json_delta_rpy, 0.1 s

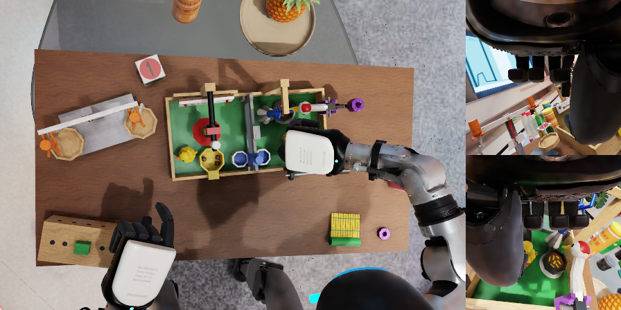R 308 -96 200, 31 6 -95, 7 -100 -4, 17, tips -30 -79 203, -27 -113 212, -11 -72 124, 12 -75 124, 33 -86 130. L 180 194 316, 68 -12 -72, 60 -47 64, 32, tips 3 77 200, 4 127 207, 10 76 122, 32 81 120, 54 87 122. Camera 314 189 1016, -4 -18 -98, 3 -98 18

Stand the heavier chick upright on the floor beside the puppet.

{"right": {"grip": 0.38, "thumb": {"thumb_x": -0.2, "thumb_y": 4.3, "thumb_z": 1.7}, "index": {"index_x": -0.6, "index_y": -5.2, "index_z": 1.7}}, "left": {"grip": 0.29}}
